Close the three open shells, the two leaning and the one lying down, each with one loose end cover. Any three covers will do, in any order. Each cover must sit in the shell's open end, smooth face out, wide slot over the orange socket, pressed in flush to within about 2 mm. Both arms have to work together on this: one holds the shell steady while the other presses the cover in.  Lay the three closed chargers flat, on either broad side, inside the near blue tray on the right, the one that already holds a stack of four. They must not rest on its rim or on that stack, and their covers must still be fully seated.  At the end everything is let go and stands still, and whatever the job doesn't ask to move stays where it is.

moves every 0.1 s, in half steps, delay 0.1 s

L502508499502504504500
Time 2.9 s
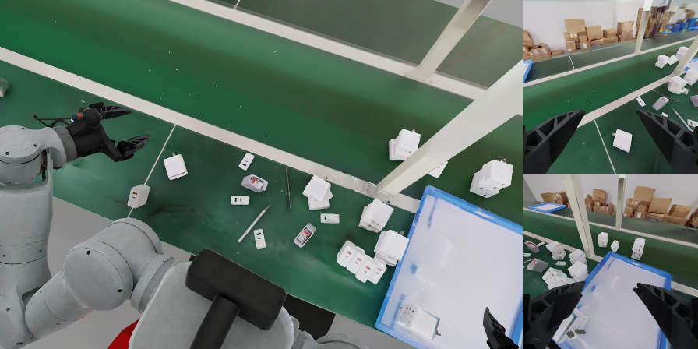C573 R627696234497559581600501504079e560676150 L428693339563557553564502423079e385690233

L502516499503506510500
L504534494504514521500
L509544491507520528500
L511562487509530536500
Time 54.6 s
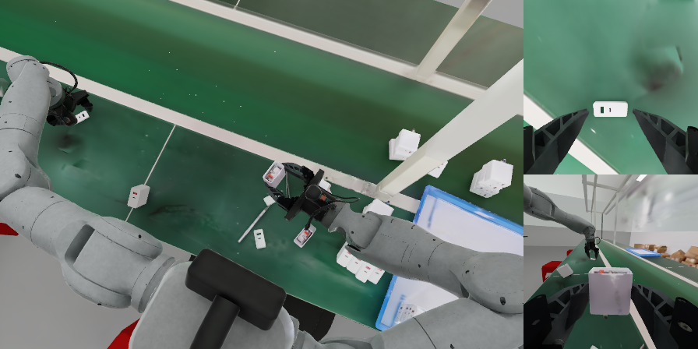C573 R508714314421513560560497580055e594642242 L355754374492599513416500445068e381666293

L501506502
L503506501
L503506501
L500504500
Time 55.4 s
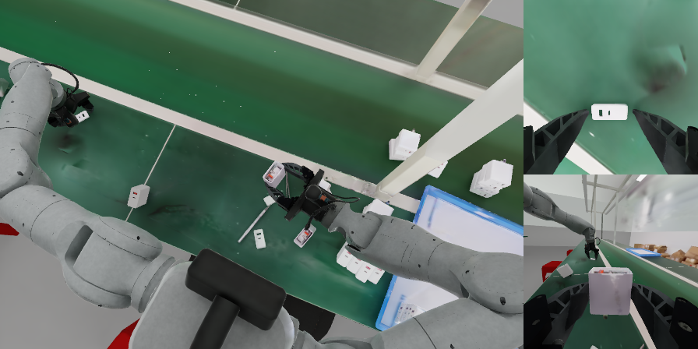C573 R508714314421513560560497580055e594642242 L355756374492599513416500446068e381666293

L501504502
L500500500
hold
hold
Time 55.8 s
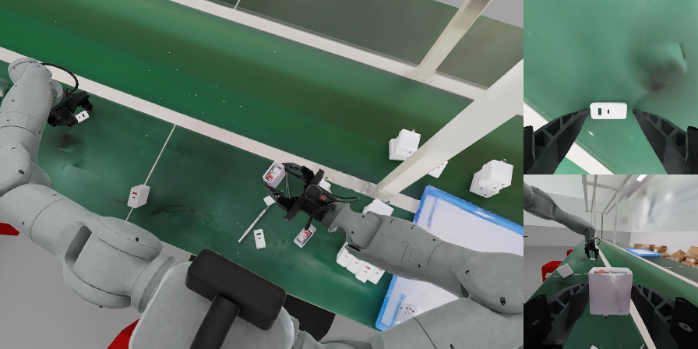C573 R508714314421513560560497580055e594642242 L354756374491599513416500445068e381665294

hold
L500500500500500500473
L501502502500500500473
L501500502500500500485
L500500500500500500493
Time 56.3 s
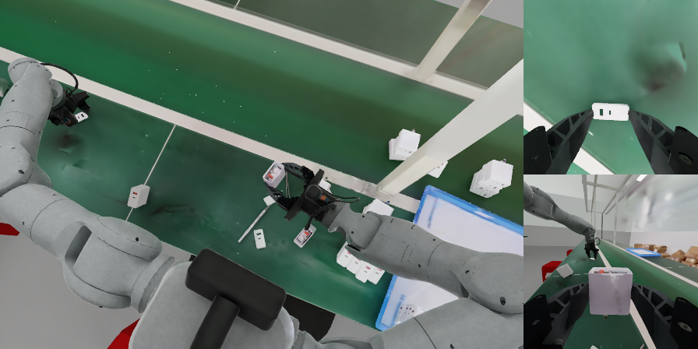C573 R508714314421513560560497580055e594642242 L354756374491599513416500445049e381665294

L500500500500500500493
L500500500500500500493
L502492499
L504484498500502500490
L514472488498512501490
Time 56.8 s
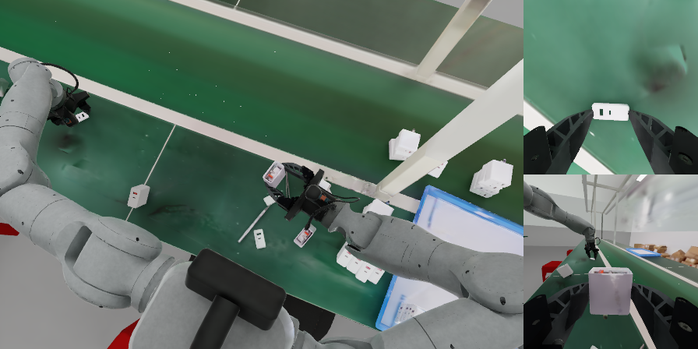C573 R508714314421513560560497580055e594642242 L355755374492599513416500446049e381662294

L529464478496520502490
L551456458493534504490
L569456442490544503490
L584460423486556503490
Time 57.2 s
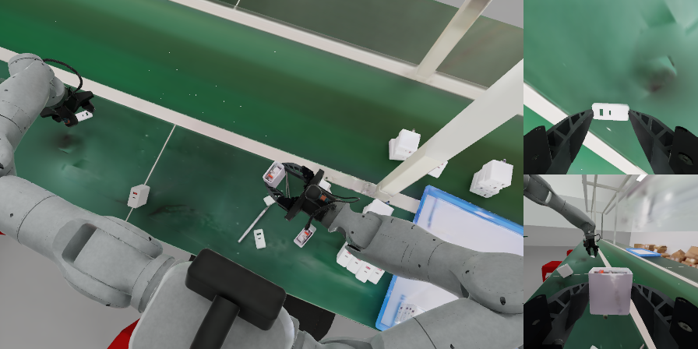C573 R508714314421513560560497580055e594642242 L364746371495599514408501461049e379645293

L601466417487562500490
L614462424490564498490e537394488
L616458429492564497490e541404488
L615460427492564497490
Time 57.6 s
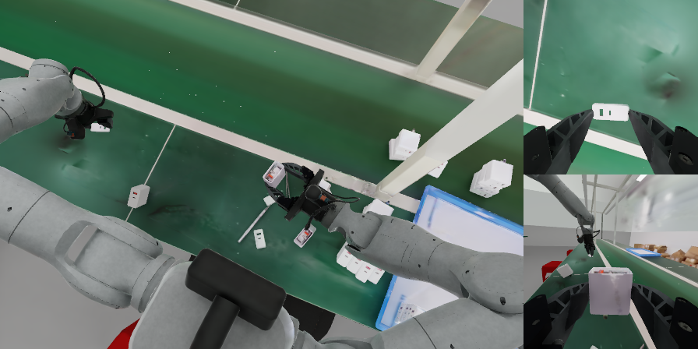C573 R508714314421513560560497580055e594642242 L387737355500600507400499510049e386620290

L619460430493562495490
L622456440496562493490
L625454445496564493490e540444486
L628456448497566490490e543446491
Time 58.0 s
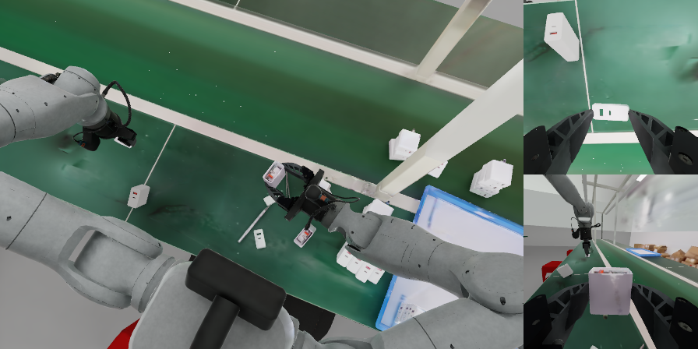C573 R508714314421513560560497580055e594642242 L408730343505600502412503547049e391609286

L626458447498566492490
L626458449500564491490
L629454454502564490490
L629454458501564488490
